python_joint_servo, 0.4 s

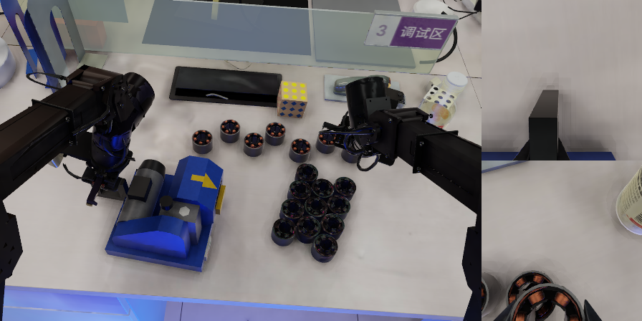R joints 8 115 83 -25 22 28, 501 -292 70, 53 -29 -80, -44 -90 3, 43. L joints -20 127 110 -74 -17 -98, 417 204 61, 5 28 -96, 98 -20 -1, 14. Camera 3 -2 715, 58 -5 -82, -3 -100 4
right.servo_j([0.135, 2.000, 1.456, -0.435, 0.377, 0.484])
right.gripper.move(0.043)
left.servo_j([-0.348, 2.213, 1.918, -1.291, -0.296, -1.714])
left.gripper.move(0.014)

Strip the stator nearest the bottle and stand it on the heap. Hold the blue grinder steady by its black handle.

right.servo_j([0.184, 1.798, 1.198, -0.259, 0.091, 0.073])
right.gripper.move(0.028)
left.servo_j([-0.356, 2.221, 1.910, -1.281, -0.278, -1.715])
left.gripper.move(0.000)
